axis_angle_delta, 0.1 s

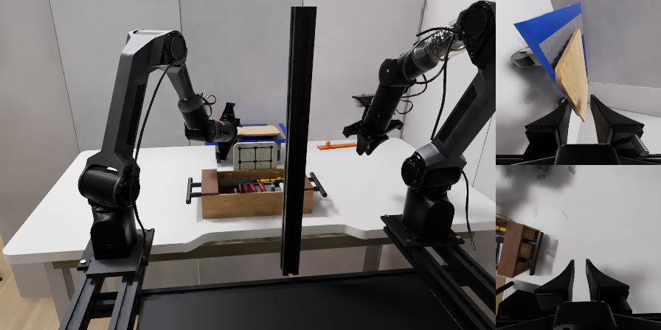R 229 -270 129, 33 9 -94, 26 -97 0, 18. L 443 39 118, 82 -47 -31, 27 -16 95, 31. Camera -617 126 475, 91 -10 -40, -11 -99 0

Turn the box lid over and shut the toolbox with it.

right position: 0.0 0.0 0.0; rotation: 0.21 -0.70 -0.68 0.1; gripper: 2.0
left position: -0.2 0.0 0.3; rotation: -0.78 -0.43 0.45 0.3; gripper: 3.1
